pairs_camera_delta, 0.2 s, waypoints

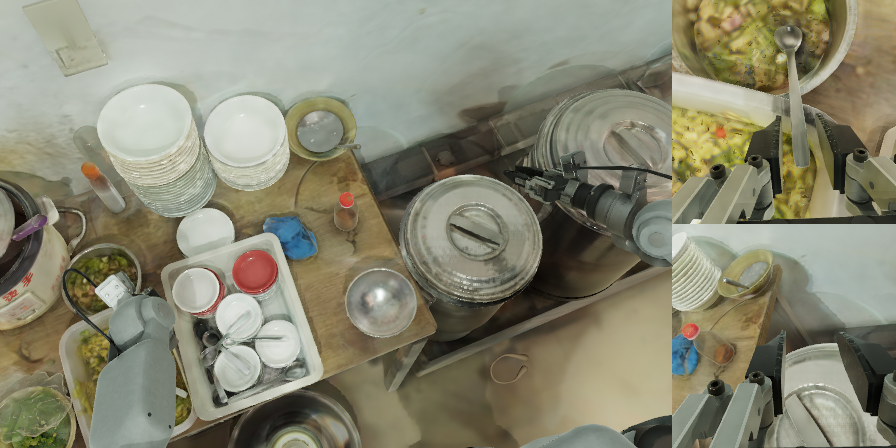R 350 -103 1192, -62 -35 70, 78 -31 54, 36. L -405 162 1235, -32 3 95, 74 -62 27, 22. Camera 1280, 0 -40 -92

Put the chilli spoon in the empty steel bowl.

R: position x=+0 y=+0 z=+0 rotation rx=+0.0 ry=+0.0 rz=+0.1 grip=+1 | L: position x=+1 y=+3 z=+2 rotation rx=-0.4 ry=+0.0 rz=-0.5 grip=-22
